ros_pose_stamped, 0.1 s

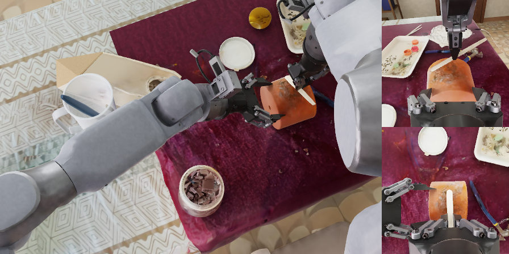R 439 -395 158, 1 -1 -100, -1 -100 1, 10. L 449 -356 102, -5 -81 -59, -100 8 -3, 80. Camera 154 -20 1065, 30 -13 -94, -39 -92 0
right_pose: {position: {x: 0.4393, y: -0.3953, z: 0.1581}, orientation: {x: 1.000, y: -0.006, z: 0.004, w: 0.003}}
right_gripper: {position: 0.0104}
left_pose: {position: {x: 0.4495, y: -0.3562, z: 0.1020}, orientation: {x: 0.602, y: -0.658, z: 0.316, w: 0.324}}
left_gripper: {position: 0.0799}

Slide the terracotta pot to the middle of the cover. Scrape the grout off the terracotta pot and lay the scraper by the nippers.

right_pose: {position: {x: 0.4276, y: -0.4015, z: 0.1582}, orientation: {x: 1.000, y: 0.003, z: 0.000, w: 0.002}}
right_gripper: {position: 0.0000}
left_pose: {position: {x: 0.4414, y: -0.3511, z: 0.0892}, orientation: {x: 0.605, y: -0.663, z: 0.301, w: 0.321}}
left_gripper: {position: 0.0692}
